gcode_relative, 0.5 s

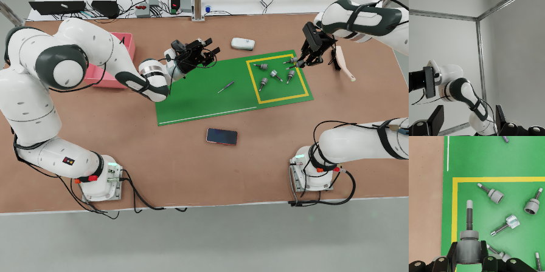R 427 -469 233, -6 25 -97, 99 16 -2, 30. L 424 -47 366, 14 -83 54, -9 54 84, 64. Camera -174 26 1018, 31 -2 -95, -4 -100 1

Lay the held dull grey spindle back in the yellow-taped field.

T1 G91 G1 X-0.2 Y-49.8 Z-35.8 A2.1 B0.4 C-0.1 S0.1
T2 G91 G1 X0.0 Y0.0 Z0.0 A0.0 B0.0 C0.0 S63.6
